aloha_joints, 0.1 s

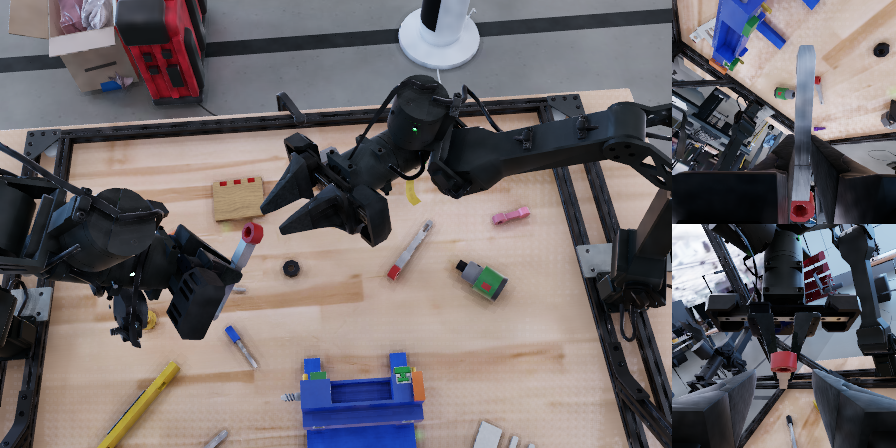R joints -19 100 62 45 -48 -152, 31 35 314, -50 86 8, 78 48 -39, 41. L joints -9 75 76 -46 -11 135, -21 95 287, 9 -71 -70, 78 49 -40, 10. Camera -271 -10 904, 44 -3 -90, -8 -100 -1
[-0.152, 1.317, 1.323, -0.805, -0.190, 2.355, 0.12, -0.328, 1.752, 1.080, 0.788, -0.845, -2.646, 0.51]

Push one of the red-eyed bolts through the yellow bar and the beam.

[-0.152, 1.317, 1.323, -0.805, -0.190, 2.355, 0.00, -0.318, 1.767, 1.093, 0.797, -0.837, -2.655, 0.53]
